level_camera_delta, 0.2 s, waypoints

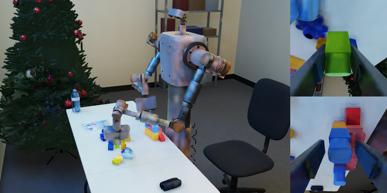R 19 839 1832, 10 98 -19, 87 0 50, 46. L -169 866 1566, -7 85 53, -99 1 -15, 30. Camera 945, 0 34 94, 100 0 0

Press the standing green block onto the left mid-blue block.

R497483503500500500501 L539467532500523501486
